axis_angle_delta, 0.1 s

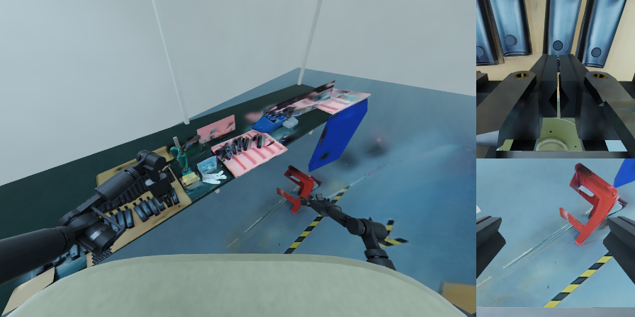R 608 -411 50, 76 1 -65, 2 -100 1, 78. L 584 386 53, 0 1 -100, 63 -78 -1, 2. Base. Camera 116 -1 820, 73 0 -68, 0 -100 0

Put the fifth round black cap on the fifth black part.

right position: 0.0 0.0 0.0; rotation: 0.57 -0.81 -0.09 0.1
left position: 0.1 0.2 -0.1; rotation: -0.11 0.68 -0.72 0.1; gripper: 0.0
